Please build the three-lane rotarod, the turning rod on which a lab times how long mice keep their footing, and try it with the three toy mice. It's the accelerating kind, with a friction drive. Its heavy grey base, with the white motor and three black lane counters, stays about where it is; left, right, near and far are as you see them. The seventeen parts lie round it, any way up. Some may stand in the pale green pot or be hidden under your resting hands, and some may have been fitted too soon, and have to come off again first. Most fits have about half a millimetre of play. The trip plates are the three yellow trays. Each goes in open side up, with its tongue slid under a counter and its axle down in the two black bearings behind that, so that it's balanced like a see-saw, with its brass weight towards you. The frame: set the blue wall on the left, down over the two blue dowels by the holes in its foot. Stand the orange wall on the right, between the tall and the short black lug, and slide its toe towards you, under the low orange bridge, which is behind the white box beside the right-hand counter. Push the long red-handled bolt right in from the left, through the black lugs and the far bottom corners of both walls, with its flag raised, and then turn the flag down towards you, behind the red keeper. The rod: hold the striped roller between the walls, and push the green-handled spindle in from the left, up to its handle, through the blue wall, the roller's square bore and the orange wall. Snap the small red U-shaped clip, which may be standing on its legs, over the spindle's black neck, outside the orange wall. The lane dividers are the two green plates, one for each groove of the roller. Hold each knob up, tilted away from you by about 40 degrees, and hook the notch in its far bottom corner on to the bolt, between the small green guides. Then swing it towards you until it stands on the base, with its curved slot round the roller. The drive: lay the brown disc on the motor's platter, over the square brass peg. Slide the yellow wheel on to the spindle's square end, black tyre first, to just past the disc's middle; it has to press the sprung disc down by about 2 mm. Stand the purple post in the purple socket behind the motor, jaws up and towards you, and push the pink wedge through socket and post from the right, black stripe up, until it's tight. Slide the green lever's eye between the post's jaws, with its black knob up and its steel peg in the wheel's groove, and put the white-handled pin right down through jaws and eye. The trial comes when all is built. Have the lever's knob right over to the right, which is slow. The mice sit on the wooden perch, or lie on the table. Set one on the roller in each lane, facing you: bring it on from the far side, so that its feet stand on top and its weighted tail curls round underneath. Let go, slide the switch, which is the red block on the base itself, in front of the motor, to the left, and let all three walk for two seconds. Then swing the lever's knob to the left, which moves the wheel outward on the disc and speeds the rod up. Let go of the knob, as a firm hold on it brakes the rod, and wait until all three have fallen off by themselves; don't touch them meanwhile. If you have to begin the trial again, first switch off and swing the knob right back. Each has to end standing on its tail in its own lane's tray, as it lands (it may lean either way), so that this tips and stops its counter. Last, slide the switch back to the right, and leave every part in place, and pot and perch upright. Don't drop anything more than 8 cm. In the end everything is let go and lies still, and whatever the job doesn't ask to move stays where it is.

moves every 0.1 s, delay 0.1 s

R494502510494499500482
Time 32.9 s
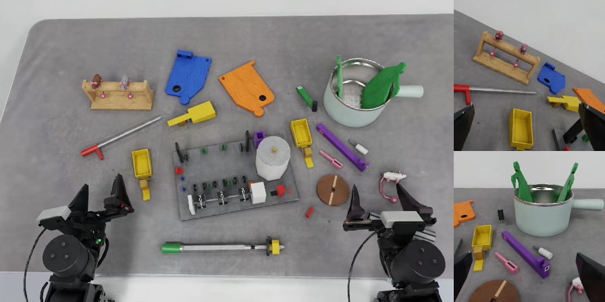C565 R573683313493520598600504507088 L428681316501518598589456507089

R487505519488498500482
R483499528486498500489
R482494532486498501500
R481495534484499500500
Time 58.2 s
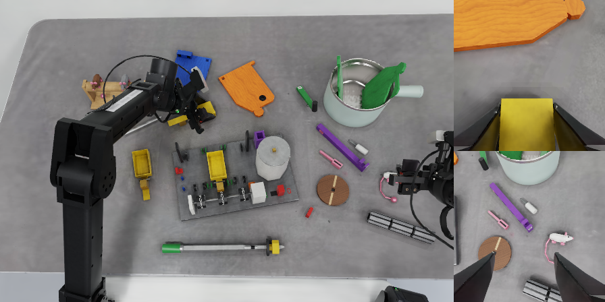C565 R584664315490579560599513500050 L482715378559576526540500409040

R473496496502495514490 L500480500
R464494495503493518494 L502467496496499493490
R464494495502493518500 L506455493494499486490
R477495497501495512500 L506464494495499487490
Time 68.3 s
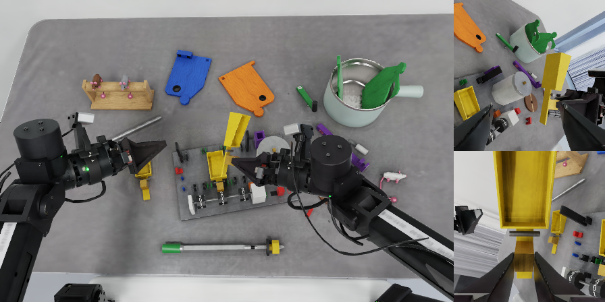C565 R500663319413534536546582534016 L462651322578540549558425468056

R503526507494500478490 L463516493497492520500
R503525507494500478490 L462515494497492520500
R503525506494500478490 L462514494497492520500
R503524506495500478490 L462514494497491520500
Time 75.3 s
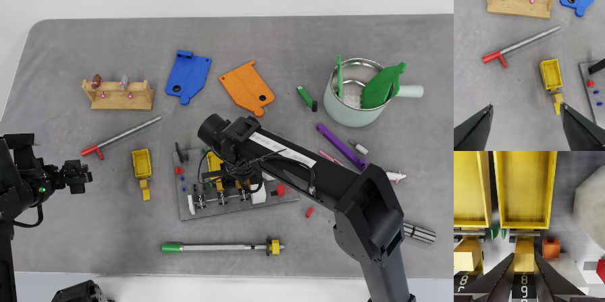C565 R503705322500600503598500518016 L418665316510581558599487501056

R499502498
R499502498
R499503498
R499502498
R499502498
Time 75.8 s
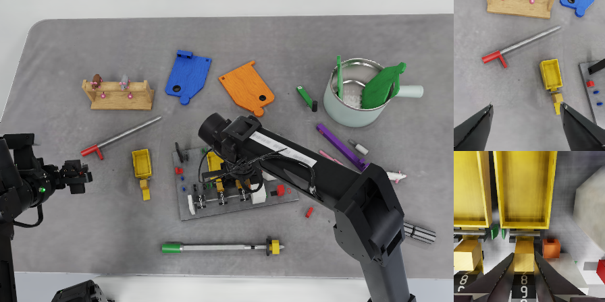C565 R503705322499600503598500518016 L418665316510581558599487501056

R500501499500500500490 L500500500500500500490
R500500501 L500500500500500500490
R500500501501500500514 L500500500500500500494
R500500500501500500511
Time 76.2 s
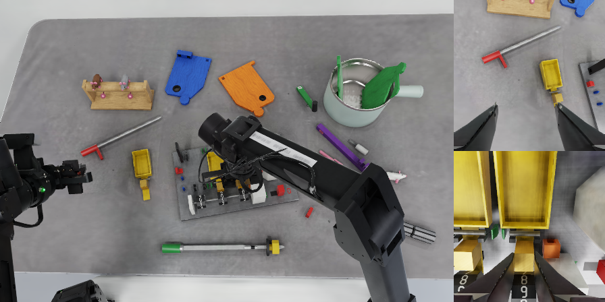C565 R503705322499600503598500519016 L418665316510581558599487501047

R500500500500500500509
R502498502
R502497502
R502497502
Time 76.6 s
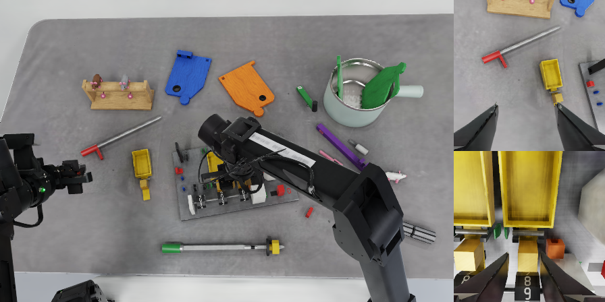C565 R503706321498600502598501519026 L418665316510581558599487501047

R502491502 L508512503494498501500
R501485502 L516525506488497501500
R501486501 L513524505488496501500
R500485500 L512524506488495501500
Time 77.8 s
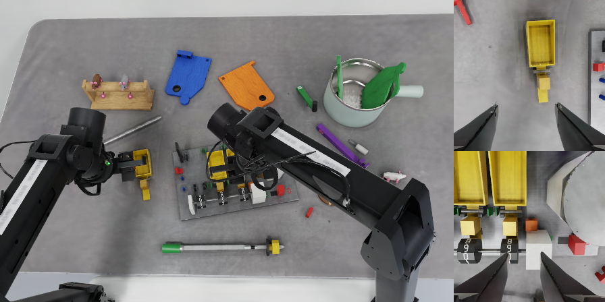C565 R510689320498600509599500517026 L434690322504598520599493514047

R530480502509503503500 L514524504487496503500
R532483500509503503500 L513523504487496502500
R532484501508503503500 L512523503487496502500
R532486501509502504500 L507514500492497502500
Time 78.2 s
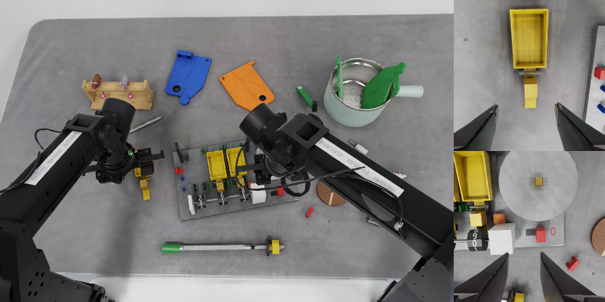C565 R523682319496598519599501512026 L440700325502600504598497519047

R533487501509502503500 L502505497496499502500
R532487501509502503500 L499500497
R532488501509502503500 L498500497
R534488501509502503500 L498501497
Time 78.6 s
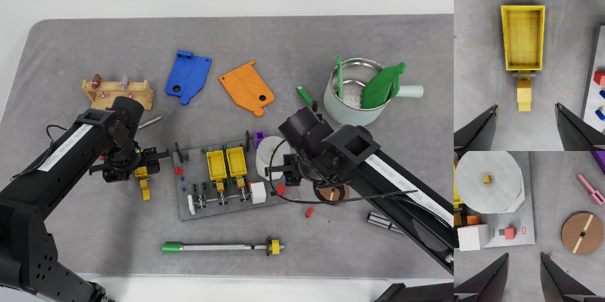C565 R536678318494596528600503509026 L442702325501600500598499521047

R533488501509501503500 L498501497
R533488501509501503500 L499501498
R533489500509501503500
R531489500509501504500
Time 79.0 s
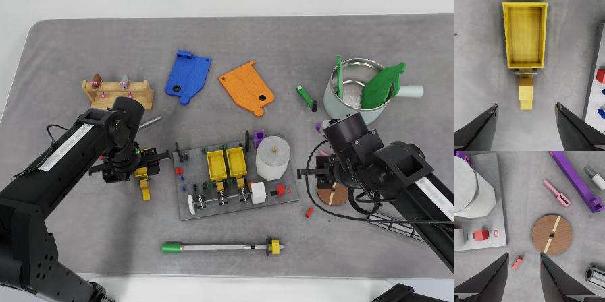C565 R550674317494593537600505505026 L442702324500600499598500521047

R531488500509501504500
R531488501509500504500
R530488501509500503500
R530487500509500503500
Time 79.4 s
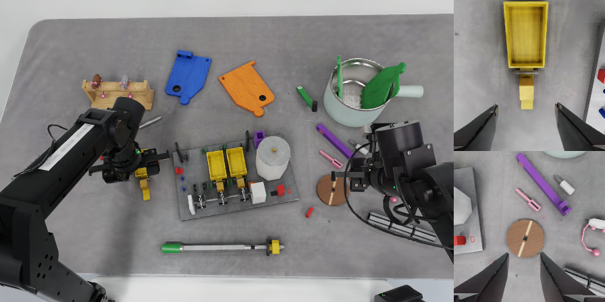C565 R564671316493589545600507502026 L442702324500600499598500520047

R528487501509499503500
R523488501509499503500
R516490502507498503500
R512491502507498503500
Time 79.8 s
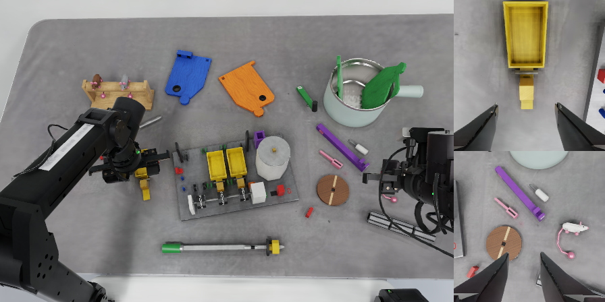C565 R576668315493585552600509499026 L442702324500600499598500520047

R510491502506498502500
R507491502506498501500
R505492503505498501500
R504492503505499502500
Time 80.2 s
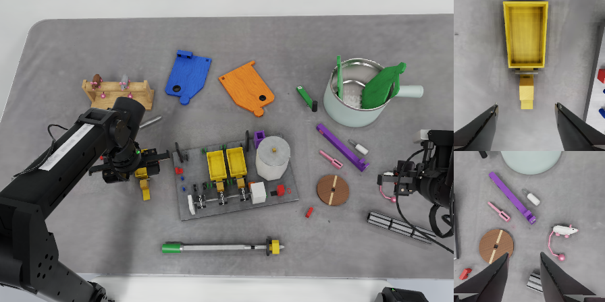C565 R581667315492583555599510499026 L442702324500600499598500520047

R504492503505499502500
R504491503505499501500
R504491503505498501500
R502492503505498501500
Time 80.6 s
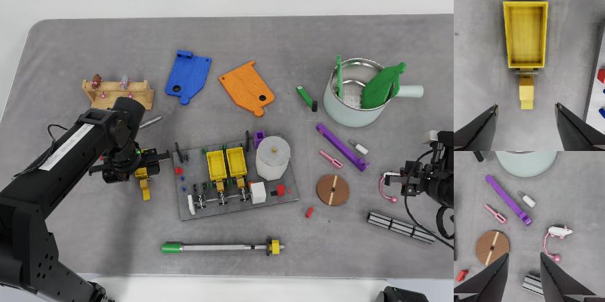C565 R584666314492582557599511498026 L442702324500600499598500520047

R499493503504498501500
R497494503504498501500
R497494503503499501500
R497494503503499501500
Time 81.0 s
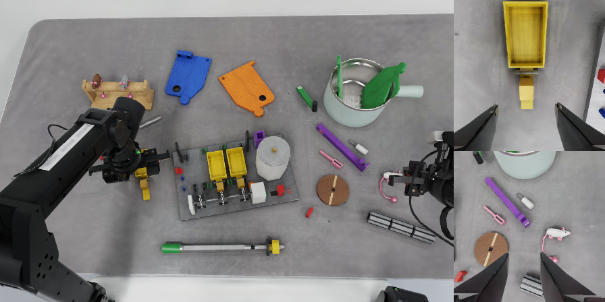C565 R585666315491581557599511499026 L442702324500600499598500520047

R497494503503499501500
R498495502503499501500
R499497502
R499498501
hold
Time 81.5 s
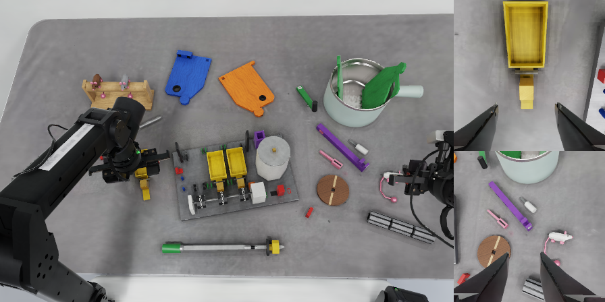C565 R584664315490580559599512500026 L442702324500600499598500520047

hold
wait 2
L500509500500500500484
L499515500500500500484
L499515500500500500491
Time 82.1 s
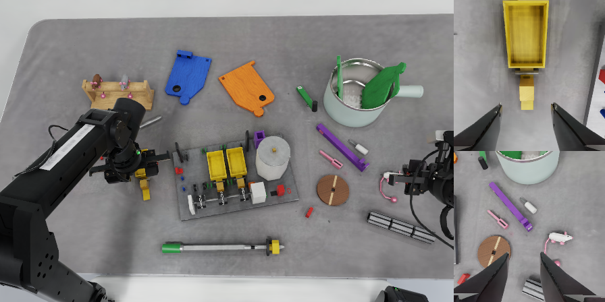C565 R584664315490580560599512500026 L442704324500600498598501520036

L500512502
L500511502
L499511501
L499507501
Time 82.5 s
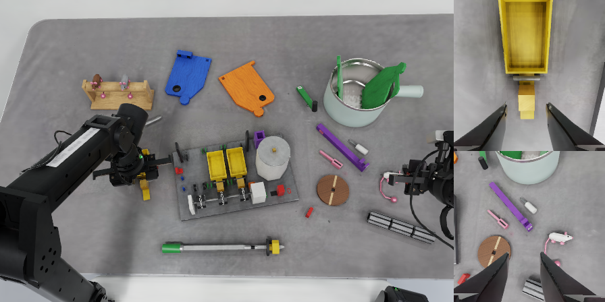C565 R584664315490580560599512500026 L442708324500600498598501520031

L499507501
L499508501
L499507500
L499505501
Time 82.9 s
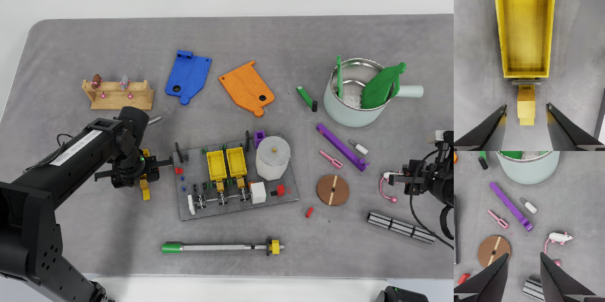C565 R584664315490580560599512500026 L442711324500600498598501520031

L499505501
L499505501
L499505500
L499503500
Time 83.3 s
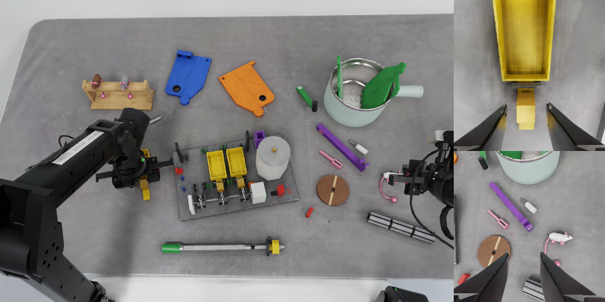C565 R584664315490580560599512500026 L442712324500600498598501520031

L499502500
L499501501500500500469
L499501500500500500469
L499501500500500500483
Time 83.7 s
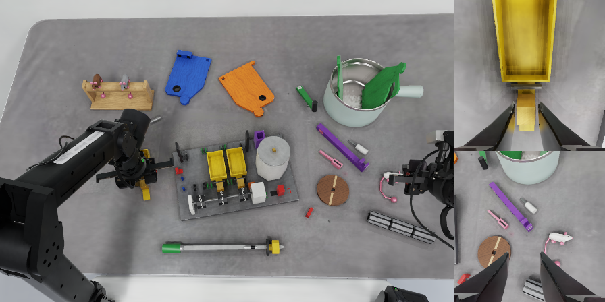C565 R584664315490580560599512500026 L442713324500600498598501520017

L499501501500500500485
L499501501500500500485
L499500500500500500485
L499500500
L499500501
L500501501
L500500500
hold
L500490500
L500480500
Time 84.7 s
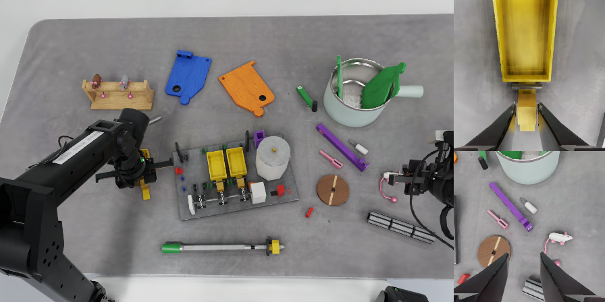C565 R584664315490580560599512500026 L441712324500600498598501521016

L501464499501500499490
L502453498
L506446496501501498490
L510444495501501498490
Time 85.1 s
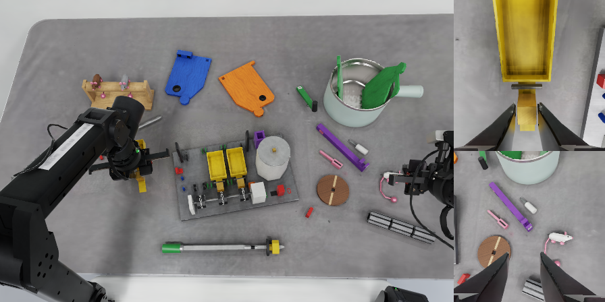C565 R584664315490580560599512500026 L441700326500600501598500521016

L517443493
L521444493501500498490
L530451493501500497490
L537457493
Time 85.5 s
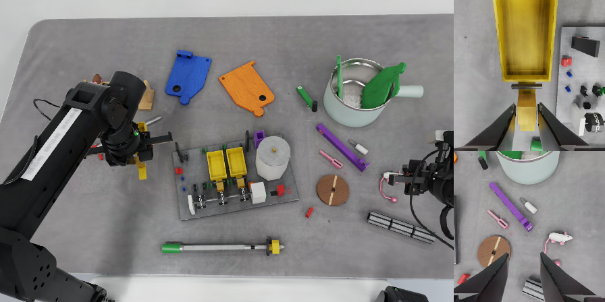C565 R584664315490580560599512500026 L448679326501600504598498518016

L541478494500499497490
L540497493
L535505495500499498490
L530513499
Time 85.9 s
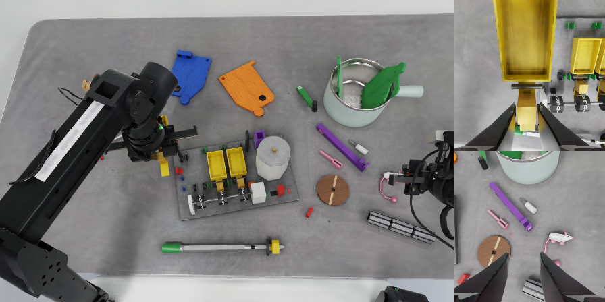C565 R584664315490580560599512500026 L462673325503600505598496517016

L526522501502499498490
L524527500502499499490
L519529501503499498490
L515530502503499498490
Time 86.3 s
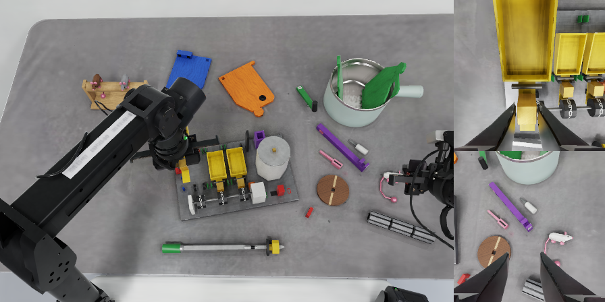C565 R584664315490580560599512500026 L471682324504600506598495517016

L512529502503499498490
L509518502503499499490
L506514502
L504514502502500499490
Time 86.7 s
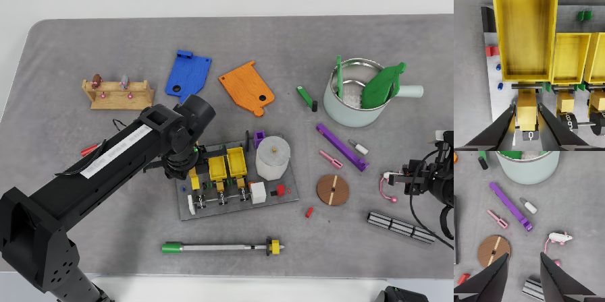C565 R584664315490580560599512500026 L474692324505600508598493517016

L503515500
L504512500
L504508501
L503507500
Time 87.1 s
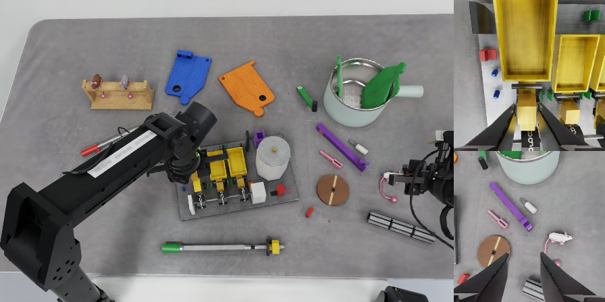C565 R584664315490580560599512500026 L475698324506599509598493517016

L503504500
L502504499
L502504499
L502506499
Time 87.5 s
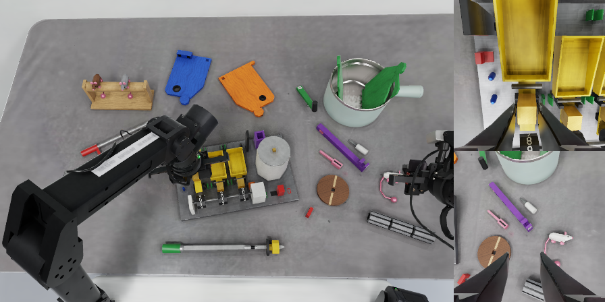C565 R584664315490580560599512500026 L475701325506599509598493517016

L502504500
L502501500
L502499499
L502498499
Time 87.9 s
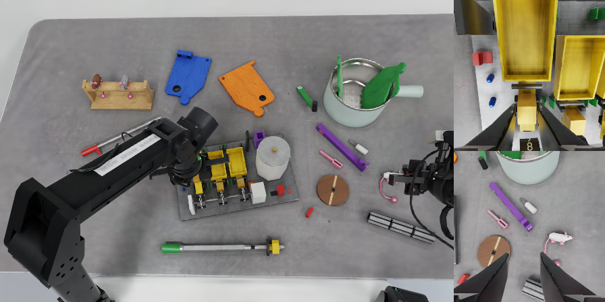C565 R584664315490580560599512500026 L475702325506599509598493517016

L501498499
L502498499
L501498499
L501498499
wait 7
L500502500
L501504500
L501505500
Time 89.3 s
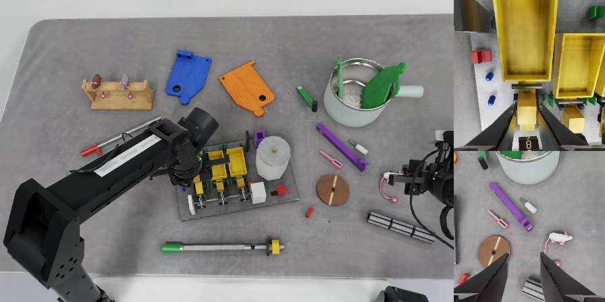C565 R584664315490580560599512500026 L476702324506599509598492517016

L501505500
L500505499
L499505499
L499504499
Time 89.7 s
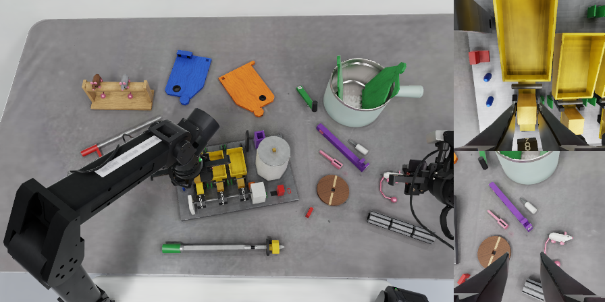C565 R584664315490580560599512500026 L476703324506599509598492517016

L499503500
L498503499
L498503499
L498502499
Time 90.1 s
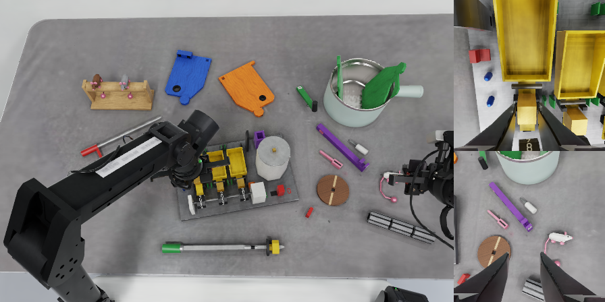C565 R584664315490580560599512500026 L476704324506599509598492517016

L499503499
L499503498
L500503498
L501503495500500502490
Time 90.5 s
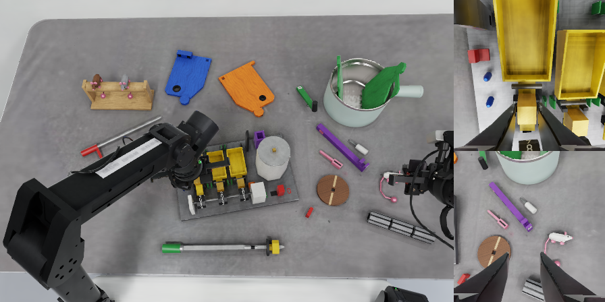C565 R584664315490580560599512500026 L476704323507599509598492517016

L501502493500499503490
L501502494499499503490
L501502494499499503490
L501501494499499504490
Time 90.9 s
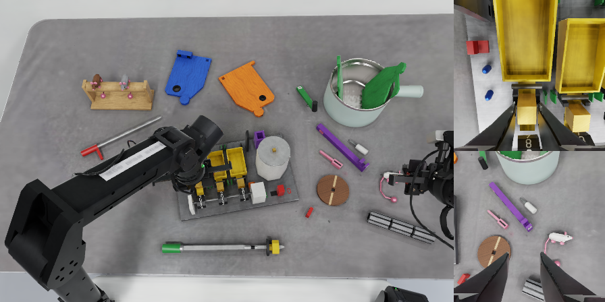C565 R584664315490580560599512500026 L476705321504599509598495517016

L501502495499500504490
L501502494499500503490
L501502493498500502490
L501502492
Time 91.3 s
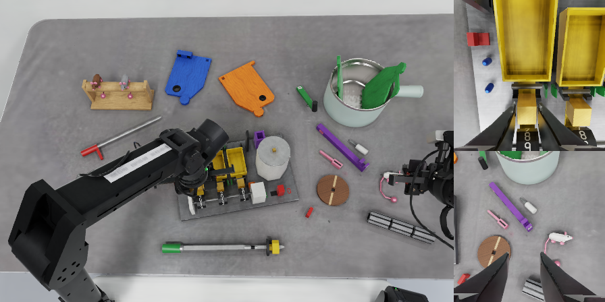C565 R584664315490580560599512500026 L477705320500600509598499518016

L501503492497499501490
L501503494497499501490
L500502496496500500490
L500503499496500500490
